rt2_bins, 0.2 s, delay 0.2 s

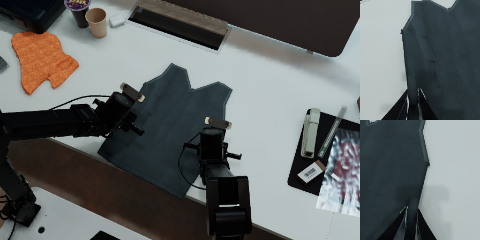R 428 -107 24, 68 21 -71, 21 -97 -8, 13. L 379 158 98, 70 3 -72, -16 -97 -20, 13. Camera -189 -271 1253, 46 21 -87, 42 -91 1

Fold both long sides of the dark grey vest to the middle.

0 128 125 129 135 129 129 255 128 105 133 145 128 126 255
